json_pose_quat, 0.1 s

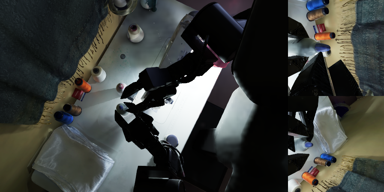R 269 83 332, 49 57 -66, 77 -64 2, 36. L 287 104 243, 77 -29 -57, -34 -94 2, 35. Camera 179 149 1000, 8 -16 -98, -88 -47 0
{"right": {"position": [0.269, 0.083, 0.332], "rotation": [0.168, -0.824, -0.388, -0.378], "gripper": 0.036}, "left": {"position": [0.287, 0.104, 0.243], "rotation": [0.091, 0.872, -0.149, 0.457], "gripper": 0.035}}

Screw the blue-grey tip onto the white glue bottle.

{"right": {"position": [0.268, 0.080, 0.341], "rotation": [0.170, -0.823, -0.387, -0.379]}, "left": {"position": [0.286, 0.104, 0.242], "rotation": [0.089, 0.873, -0.151, 0.456], "gripper": 0.000}}
